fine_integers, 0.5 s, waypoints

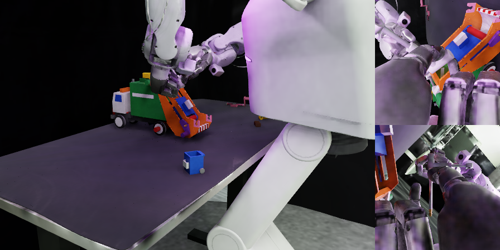R 404 -31 208, -41 77 -48, -89 -45 5, 20, tips -38 -80 197, -34 -106 195, -18 -75 99, 1 -78 91, 19 -87 80. L 363 80 186, -14 -87 -47, 69 26 -67, 13, tips -40 85 193, -39 105 194, -17 75 101, 3 76 93, 21 82 84. Camera -227 922 338, 54 -80 -26, -83 -56 0
40416,-3144,20770,-19737,12659,12128,2037,-3773,-8031,19742,-3390,-10571,19526,-1754,-7481,9922,106,-7846,9063,1928,-8684,8005,36294,8027,18584,10334,22581,-14275,1275,-3956,8497,19319,-3900,10549,19364,-1656,7471,10072,283,7555,9267,2061,8250,8414

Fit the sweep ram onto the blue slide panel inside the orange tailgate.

40650,-3421,21141,-18667,13163,12848,2290,-3767,-8049,19734,-3380,-10540,19512,-1754,-7481,9921,110,-7842,9067,1927,-8684,8005,37353,5814,19602,10699,21400,-14975,0,-3958,8493,19321,-3900,10550,19364,-1656,7471,10072,283,7555,9267,2061,8250,8415
